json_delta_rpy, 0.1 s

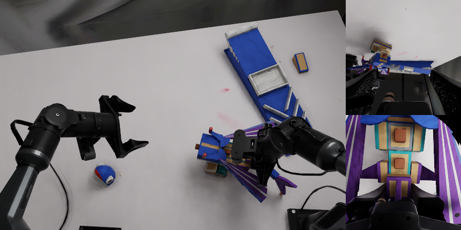R 181 -168 86, 2 13 -99, 95 -31 -2, 31. L 270 138 209, 20 -65 -74, 96 29 1, 99. Camera -4 -1 843, 42 6 -91, -8 -99 -10

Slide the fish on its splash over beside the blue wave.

{"right": {"position": {"x": 0.1, "y": -4.2, "z": 0.2}, "rotation": {"roll": 0.0, "pitch": 0.1, "yaw": 1.2}, "grip": 0.00}, "left": {"grip": 1.00}}
